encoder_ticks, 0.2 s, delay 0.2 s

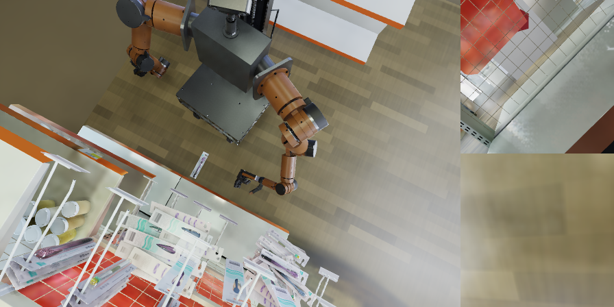R joints 124 -82 127 -53 -97 -86 -8, 201 -800 -49, -21 11 -97, 62 79 -4, 74, tips -94 -69 153, -120 -145 154, -96 -165 152, -37 -90 44, -19 -109 35. L joints -68 -82 -138 70 -74 -94 26, 515 499 62, 89 28 -37, 26 -96 -9, 85, tips -95 67 155, -128 156 153, -104 176 151, -37 91 42, -19 109 35. Torso joints 87. Base. Head 24 29. Camera 592 421 1605, -14 -11 -98, -61 80 0
3460,1119,3490,1441,943,1068,1959,74,-94,-69,153,-120,-145,154,-96,-165,152,-37,-90,44,-19,-109,35,1273,1111,473,2849,1210,983,2349,85,-95,67,155,-128,156,153,-104,176,151,-37,91,42,-19,109,35,87,0,0,2048,2323,2373

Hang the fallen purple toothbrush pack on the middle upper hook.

3460,1119,3489,1441,943,1068,1959,73,-95,-69,153,-120,-145,154,-96,-165,152,-37,-91,43,-19,-109,34,1273,1111,473,2849,1210,983,2349,85,-94,67,155,-128,156,153,-104,176,151,-37,90,42,-18,109,35,87,3,20,2061,2323,2373
